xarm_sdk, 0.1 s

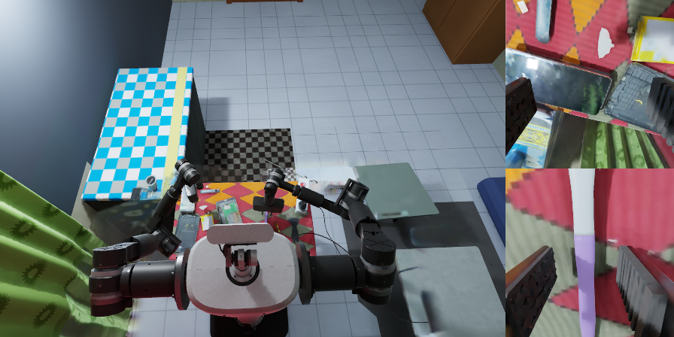R 388 -114 28, 1 1 -100, -14 -99 -1, 38. L 453 245 136, 0 0 -100, -96 -27 0, 69. Camera -159 -18 1426, 50 -2 -86, -4 -100 0
right.set_servo_cartesian([387.8, -114.0, 28.1, -179.3, -0.3, -8.1])
right.set_gripper_position(408)
left.set_servo_cartesian([453.0, 244.5, 135.6, 179.9, -0.2, -74.4])
left.set_gripper_position(733)

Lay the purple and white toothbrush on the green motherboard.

right.set_servo_cartesian([387.6, -113.9, 25.9, -179.4, -0.3, -7.9])
right.set_gripper_position(380)
left.set_servo_cartesian([452.9, 244.5, 135.6, 179.9, -0.2, -74.4])
left.set_gripper_position(728)
